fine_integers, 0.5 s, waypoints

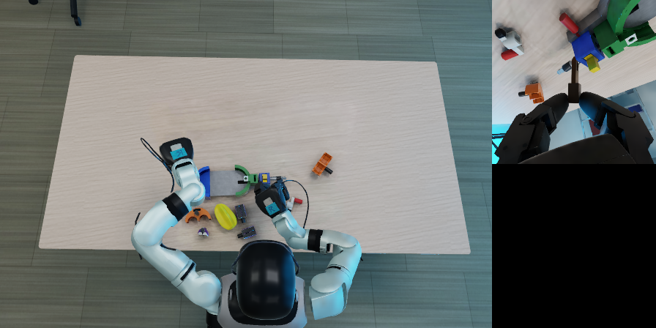R 307 -33 139, 62 -20 -76, 52 82 21, 12, tips -10 73 124, -9 92 122, -47 42 56. L 354 231 261, 1 1 -100, 98 18 1, 0, tips 8 78 122, 8 84 125, 46 40 54. Camera 59 57 1200, 30 0 -95, 3 -100 1
30723,-3343,13899,7673,23047,82,1155,-974,7305,12394,-868,9184,12190,-4688,4234,5562,35372,23125,26067,20100,24135,264,0,794,7771,12176,780,8437,12503,4580,3963,5415

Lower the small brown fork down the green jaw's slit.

35505,1823,13812,807,20990,-1451,0,-975,7300,12396,-873,9202,12196,-4687,4235,5557,35363,23119,26073,19975,24213,283,0,790,7792,12159,783,8447,12508,4580,3963,5414
